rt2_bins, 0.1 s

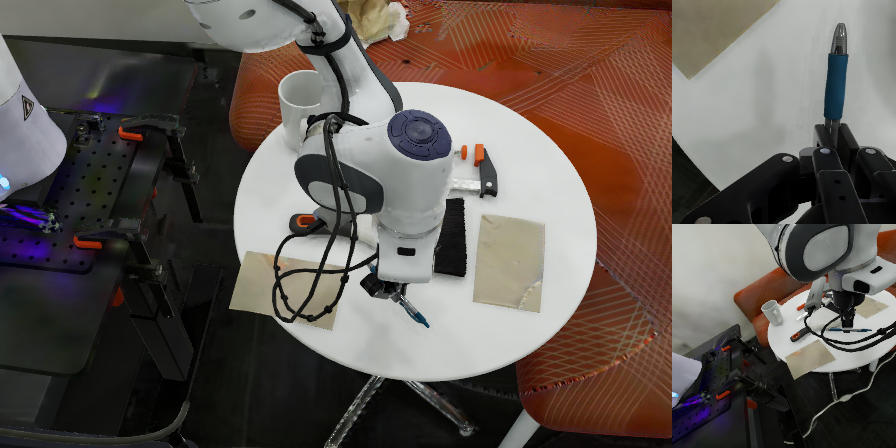R 588 -119 50, 0 0 -100, 70 71 0, 9. Camera 557 -610 931, -7 56 -82, 99 12 0

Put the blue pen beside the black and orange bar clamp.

0 128 128 128 128 128 128 255
